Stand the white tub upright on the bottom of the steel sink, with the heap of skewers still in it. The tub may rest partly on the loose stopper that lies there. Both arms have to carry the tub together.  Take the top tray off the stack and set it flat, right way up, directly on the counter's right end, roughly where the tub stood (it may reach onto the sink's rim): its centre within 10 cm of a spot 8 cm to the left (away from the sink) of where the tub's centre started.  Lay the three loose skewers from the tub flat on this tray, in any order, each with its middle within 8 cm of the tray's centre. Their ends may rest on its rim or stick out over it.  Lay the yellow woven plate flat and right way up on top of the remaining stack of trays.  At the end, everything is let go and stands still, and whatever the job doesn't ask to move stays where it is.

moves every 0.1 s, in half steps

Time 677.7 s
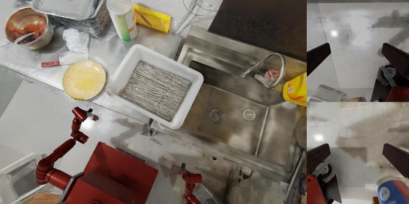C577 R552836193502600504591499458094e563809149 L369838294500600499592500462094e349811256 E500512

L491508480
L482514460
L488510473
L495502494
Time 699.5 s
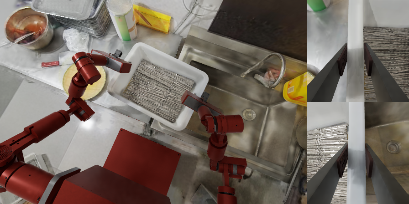C577 R553687300513585552587516453024e567673224 L467687345535585538587485454025e411676289 E500540

B500482492
B500482492
B500481492
B500481492
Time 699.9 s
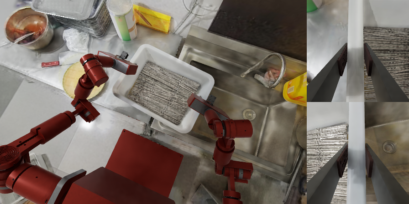C577 R560687297514585551586515452024e572673221 L474687343536585538587485452025e417676288 E500540

B500481493
B499481493
B499482493
B499482492
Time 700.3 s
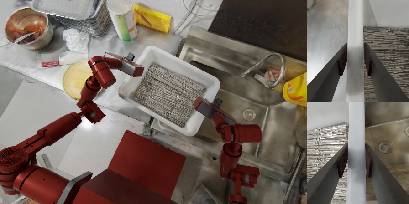C577 R566687294514585551585515450024e577673217 L480687341536585537586485451025e422676287 E500540

B499482492
B499482493
B499482492
B499482493
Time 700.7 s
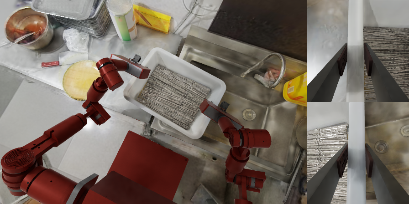C577 R573687290515585551585515449024e582673213 L488687338537585537585485450025e429676286 E500540

B498481493
B498481492
B498481492
B498481492
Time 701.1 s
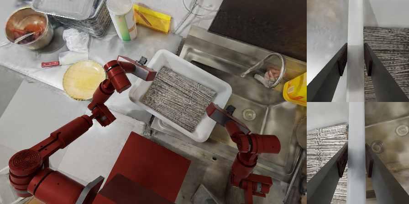C577 R579687286516585551584515448024e587673209 L495687336538585536584485448025e436676284 E500540

B498482493
B498482493
B498482492
B499482492
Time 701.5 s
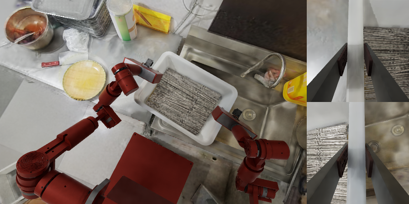C577 R584687283517585551583515447024e592673206 L501687334538585536584485447025e441676282 E500540

B499482492
B499481492
B498481493
B498481493
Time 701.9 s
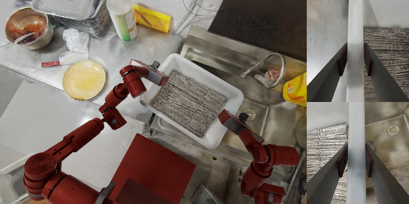C577 R592687278518585550582515445024e597673201 L509687331539585535583485446025e448676281 E500540

B498481493
B498482493
B499482492
B499487494
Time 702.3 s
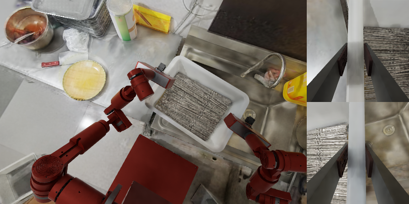C577 R597687274518585550581515444024e602673197 L516687328539585534582485445024e454676279 E500540

B499492497
hold
hold
hold
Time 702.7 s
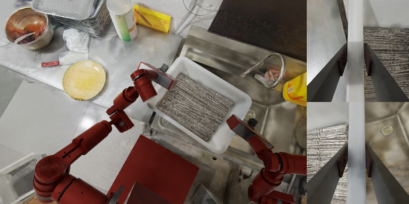C577 R599687273519585550581515443024e604673196 L518687327539585534581485444024e456676278 E500540

hold
R529500503500496500490 L524500494500498500490
R558500507 L549500489500494500490
R582498508500494500490 L569498485500492500490
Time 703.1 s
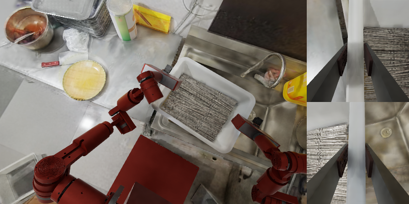C577 R607687274517585550583515446024e609673195 L524688326538586535583485447025e460674277 E500540

R594498510500490500490 L579498482500490500490
R597500511500490500490 L583498480500490500490e536468499
R596500509500492500490e539492488 L581496481502492499490e530462504
R596498509500492500490e534490491 L580496484502492499490
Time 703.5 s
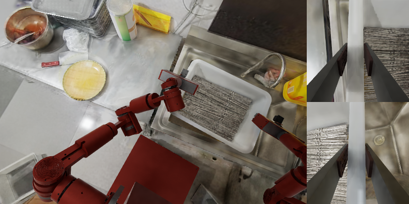C577 R626687276514585551586515452024e618671192 L540688322535586538587485453025e468669276 E500540

R596498509501492502490 L582496483500492500490
R596498509500492500490 L581498481500490500490
R597500511500492500490 L581498481502490499490e538444498
R590518510501492502490 L577516483502492499490e528448501
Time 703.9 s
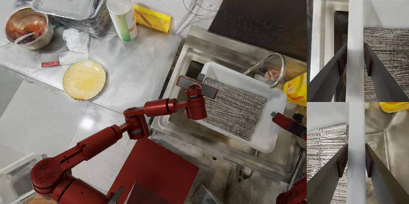C577 R649689279510585552590515459024e629667189 L559689318532585541590485460025e479659272 E500540

R586534508501492502490 L572534486500492500490
R560560506e510512485 L552558487
R540578506502496499490e493530483 L533578489500496500490
R517592502 L513590495e491522500
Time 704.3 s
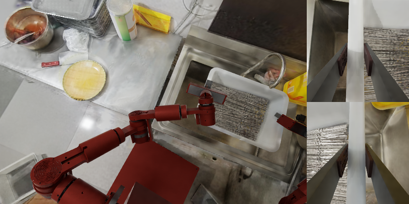C577 R661703279508585553591515462024e631670185 L570703315531585542592485463024e483657268 E500540

R502596499 L502596499
R500596500 L498596501
R500596500 L498596501
R497594499 L498596501
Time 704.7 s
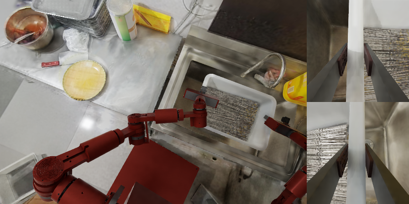C577 R661722279507585553591515462024e629678181 L570722315531585542592485463024e481664267 E500540

R497594499 L498596501
R500590500 L498592501
R500584500 L497586499
R498562501 L498562501
